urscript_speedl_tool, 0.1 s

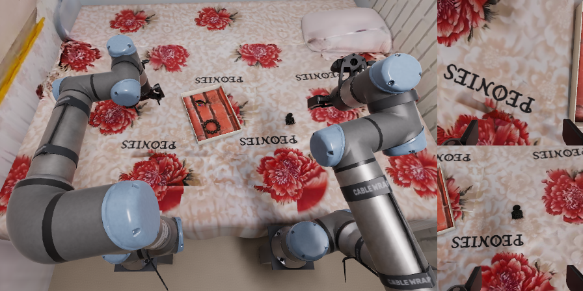R 343 587 471, 2 89 46, 100 -2 0, 88. L -290 731 586, -3 100 9, 92 0 38, 87. Camera 999, -1 87 49, 100 1 0

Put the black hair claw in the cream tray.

speedl(in_tool([0.128, -0.025, 0.285, 0.01, -0.31, -0.11]), a=5) # right
rq_move(0) # right
speedl(in_tool([0.000, 0.000, 0.000, 0.00, 0.00, 0.00]), a=5) # left
rq_move(0) # left
